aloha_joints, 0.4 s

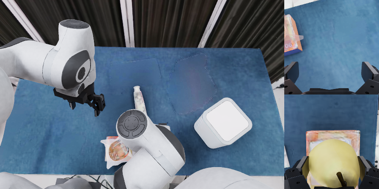R joints 22 -12 34 -165 7 148 88, 204 3 100, -1 -12 -99, -99 -10 3, 63. L joints -20 -12 16 -152 6 115 137, 301 236 166, -41 8 -91, 20 98 0, 85. Camera 110 11 853, 37 4 -93, 10 -100 0
[-0.354, -0.216, 0.282, -2.650, 0.112, 2.015, 2.393, 1.00, 0.375, -0.216, 0.601, -2.877, 0.114, 2.589, 1.539, 0.74]

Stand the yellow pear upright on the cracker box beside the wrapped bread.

[-0.354, -0.211, 0.283, -2.649, 0.111, 2.022, 2.393, 1.00, 0.379, -0.231, 0.602, -2.883, 0.114, 2.584, 1.540, 0.49]
